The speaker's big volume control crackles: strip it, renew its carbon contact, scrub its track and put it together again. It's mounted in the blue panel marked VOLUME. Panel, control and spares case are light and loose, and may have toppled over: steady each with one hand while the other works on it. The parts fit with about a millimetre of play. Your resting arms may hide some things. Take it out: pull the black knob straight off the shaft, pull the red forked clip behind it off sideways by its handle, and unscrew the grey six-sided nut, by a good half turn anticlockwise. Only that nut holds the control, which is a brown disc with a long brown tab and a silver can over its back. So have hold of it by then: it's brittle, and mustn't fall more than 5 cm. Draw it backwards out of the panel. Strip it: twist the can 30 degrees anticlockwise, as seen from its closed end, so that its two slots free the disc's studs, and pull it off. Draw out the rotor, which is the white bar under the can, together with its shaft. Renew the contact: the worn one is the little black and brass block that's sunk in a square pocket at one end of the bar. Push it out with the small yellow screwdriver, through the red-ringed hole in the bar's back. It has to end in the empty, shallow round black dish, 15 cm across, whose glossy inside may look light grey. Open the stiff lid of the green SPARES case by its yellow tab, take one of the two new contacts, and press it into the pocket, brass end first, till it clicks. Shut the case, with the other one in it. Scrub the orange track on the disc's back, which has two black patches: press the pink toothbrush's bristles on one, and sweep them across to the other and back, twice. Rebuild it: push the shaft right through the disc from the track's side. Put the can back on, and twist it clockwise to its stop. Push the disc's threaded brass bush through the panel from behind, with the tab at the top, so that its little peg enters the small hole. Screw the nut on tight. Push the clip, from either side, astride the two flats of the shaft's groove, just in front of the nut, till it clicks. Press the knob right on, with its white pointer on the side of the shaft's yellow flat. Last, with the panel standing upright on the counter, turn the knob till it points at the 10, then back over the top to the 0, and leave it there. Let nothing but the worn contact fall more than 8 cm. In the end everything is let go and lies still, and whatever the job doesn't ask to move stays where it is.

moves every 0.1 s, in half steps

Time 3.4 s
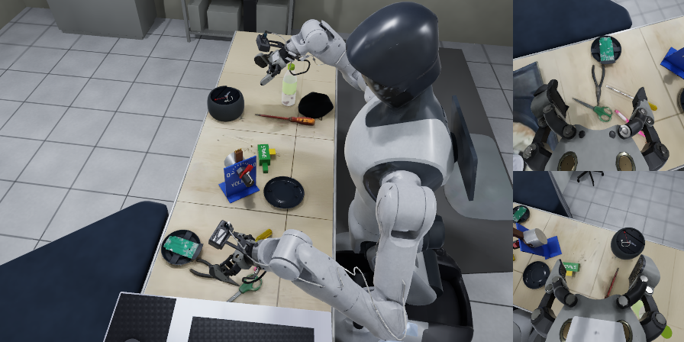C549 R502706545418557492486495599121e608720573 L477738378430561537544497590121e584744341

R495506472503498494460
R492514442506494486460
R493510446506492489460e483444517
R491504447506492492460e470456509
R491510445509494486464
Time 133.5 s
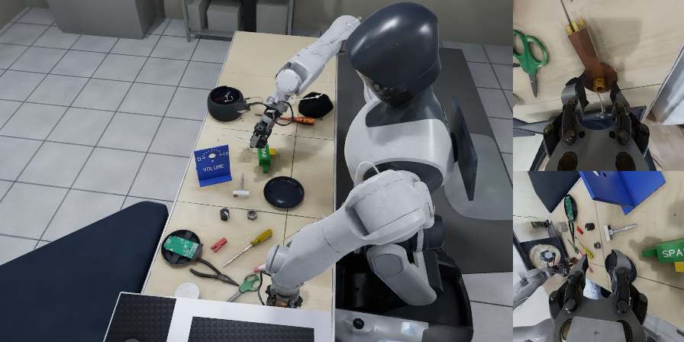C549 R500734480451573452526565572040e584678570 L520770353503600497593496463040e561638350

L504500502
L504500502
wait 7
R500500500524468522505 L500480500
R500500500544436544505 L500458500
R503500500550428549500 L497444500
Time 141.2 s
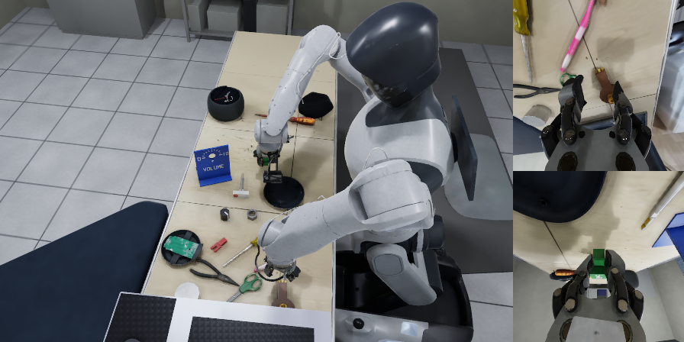C549 R513763491494595531400496493021e553659523 L521761375511599512589496454049e562635354

R503456492484508504490 L497502564514506495500
R500446492483510505490 L497504575517508495500
R499462496487508504490 L497504549510506496500
R497464494487506504490 L497500549510506496500
R502458493484508504490 L497498564513508496500
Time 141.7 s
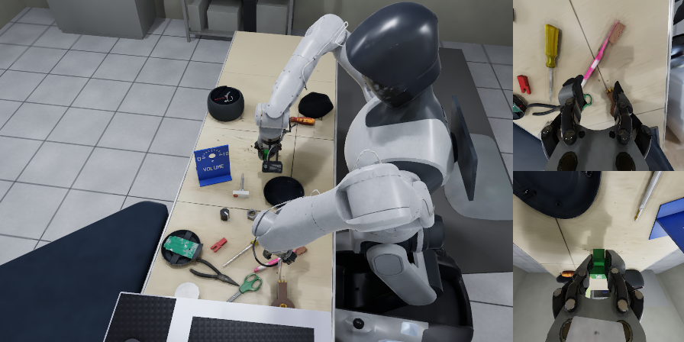C549 R514753489493598519400493501021e558654530 L521761391516596522585498448049e557638355

R500448492483510505490 L495496573516508496500
R500464494489508503490 L497498549511506497500
R499464493489508503490 L496496548511506497500
R502456493484508501490 L496492562513506496500
R499448493482510504490 L495490573516508496500
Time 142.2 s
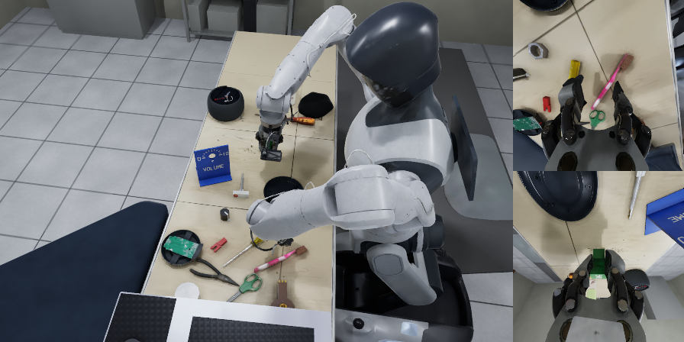C549 R514743487493600507401492510021e564651536 L520760406521592533582502443049e552640357

R499464496489506503490 L497494549510506499500
R499484499494528503490 L497492549510504499500
R500496500497554503490 L497488564514506498500
R498498504497560503490 L495484573516508496500
R500498503499536501490 L496490548511506497500
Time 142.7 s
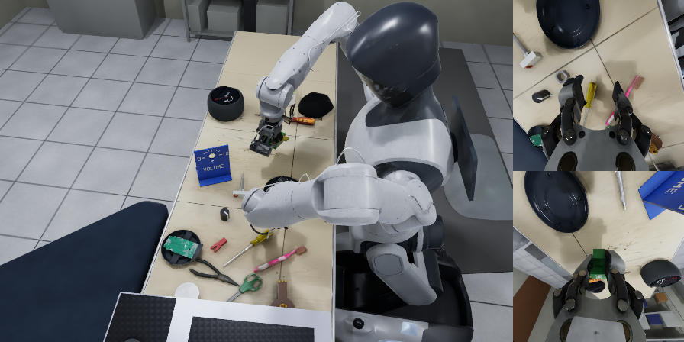C549 R514740486492600504411491544021e567649537 L520758421526587542579506439049e547643360

R500498503499538501490 L496488548511506497500e484514501
R499498501499554501490 L497482561514506498500
R499498501499560501490 L497476572517506498500
R499498501500538503490 L496486548510504499500
R497498500498538504490 L496486548510504499500
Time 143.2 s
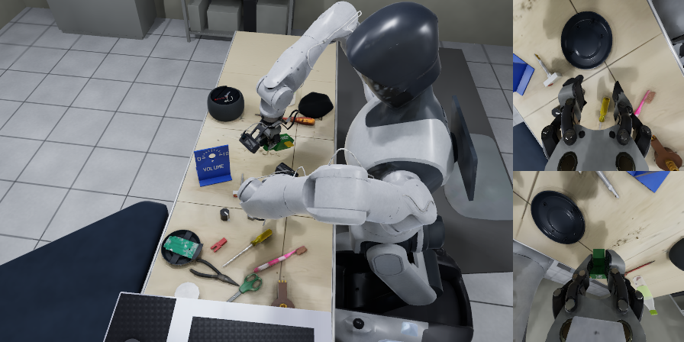C549 R514740486493600505438491578021e567648537 L520754435530581550576511436049e543646363

R500498500497554503490 L498480562514506498500
R500500500497558503490e494512511 L497476572517508498500
R500500500499536501490e494514511 L496486548511504500500e484518504
R502500496494538500490 L496486548511504500500e486520502
R499498499496554501490 L498478562514504498500
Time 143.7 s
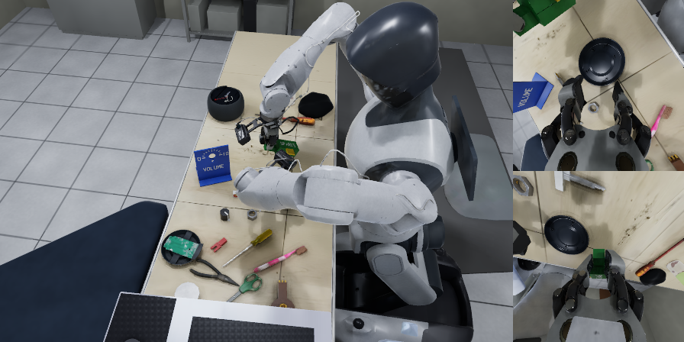C549 R514740485494600506480492598021e566650538 L519749450533575558573518434049e539649365

R497498500497560503490 L498474574517506498500
R497498497497538503490 L499484548511504500500
R499500496494552503490 L498496518
R499500499494584503490e525440445
R500522500487562501490e522456468
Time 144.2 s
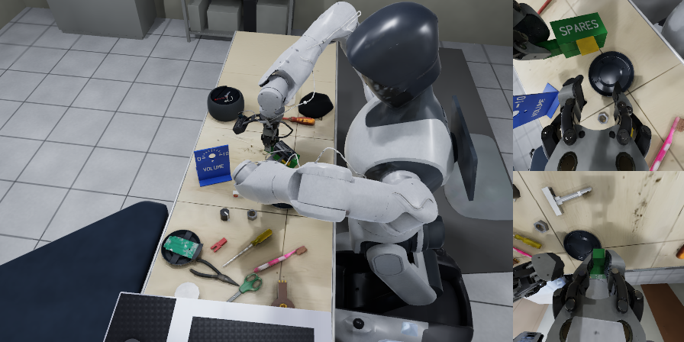C549 R514741483496600502531499595021e567649537 L519747457535571561571522434049e537651369

R497540500479544504490e514488503
R503550500476526501490
R509544495476516498490
R507536493479512498490e503506511
R506522497489508497490e503488489
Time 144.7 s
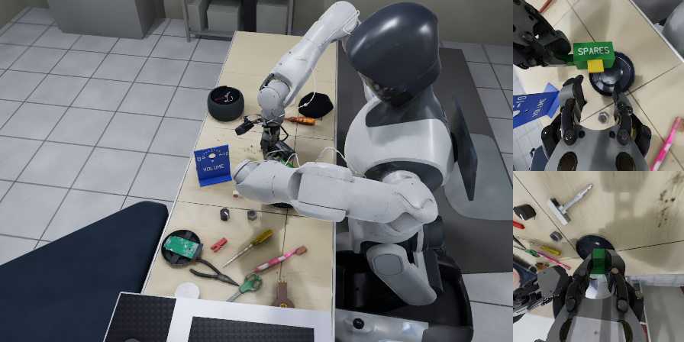C549 R514751481495598483550517585021e569649540 L519747458535571562572522434049e537651369

R503516503494506497490
R500516494492506500490
R502518496490506498490
R504514496490504498490e500498497
R503512497492504500490e502494493
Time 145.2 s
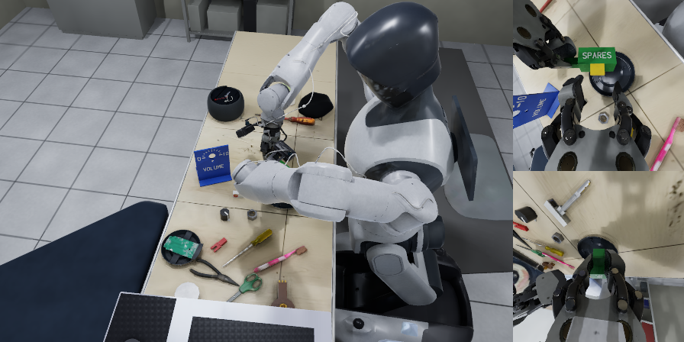C549 R514754480495597475554523581021e568650540 L519747458535571562572522434049e537651369

R503510500496504498490
R503510497494504500490
R500512497492504500490
R503508500
hold
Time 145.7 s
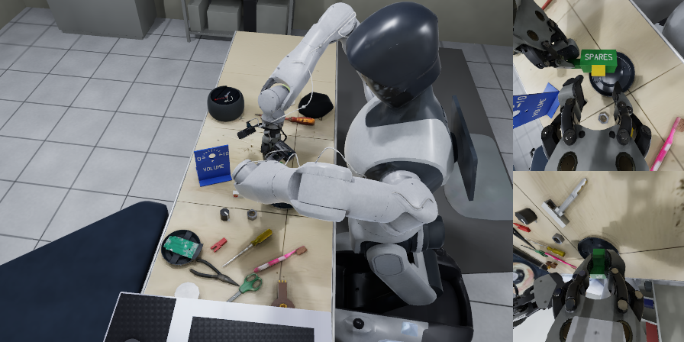C549 R514756480495596472556526578021e568651541 L519747458535571562572522434049e537651369

hold
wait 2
L507512516497502500500
L512526530496504501500
L515528530
L512524522
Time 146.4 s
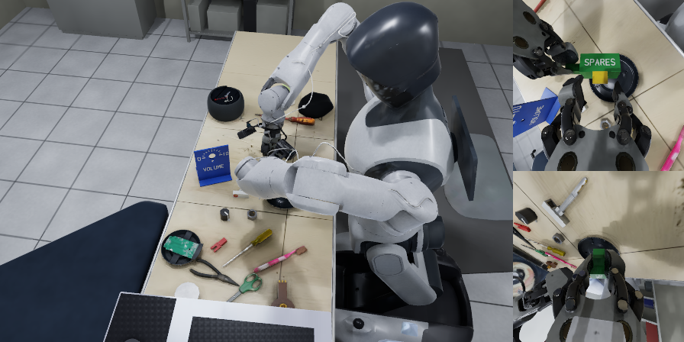C549 R514756480495596471556527578021e568651542 L521751463535572560570522432049e535653374

L511522517
L512520516
L508512509
L503504503e496508496
L500500500500500500460
